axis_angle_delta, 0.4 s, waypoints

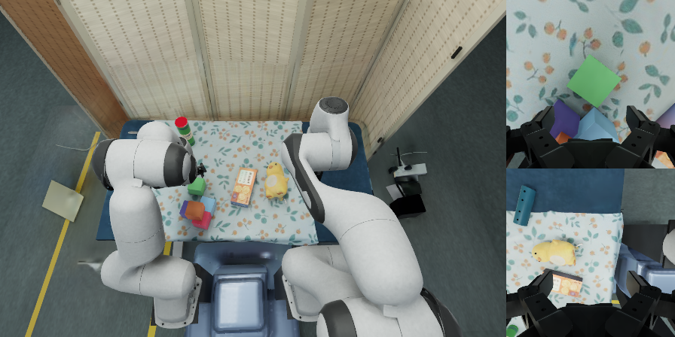R 329 -256 505, -1 -3 -100, -100 -1 1, 85. L 460 226 158, 0 1 -100, 43 -90 -1, 85. Camera -92 -26 1340, 45 -3 -89, -4 -100 1

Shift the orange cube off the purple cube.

left position: -4.9 -0.5 3.3; rotation: -0.03 -0.05 1.00 23.1; gripper: 8.5
